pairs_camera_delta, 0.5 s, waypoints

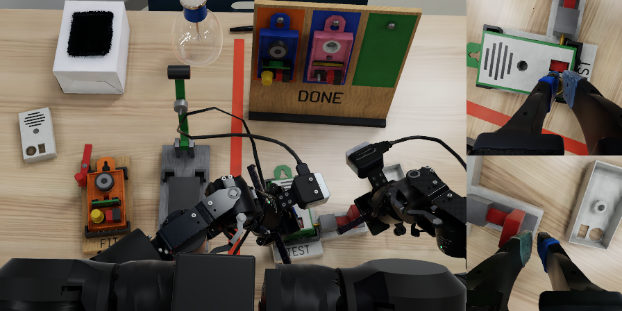R 219 92 1011, -10 20 98, 88 -44 18, 3. L 95 105 990, 50 21 84, 32 86 -40, 4. Camera 1012, 0 -42 -91

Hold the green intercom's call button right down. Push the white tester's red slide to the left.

R: position x=-13 y=+2 z=+0 rotation rx=-0.1 ry=-0.7 rz=-0.1 grip=-1 | L: position x=-4 y=+0 z=+2 rotation rx=-0.2 ry=-1.0 rz=+1.0 grip=-1
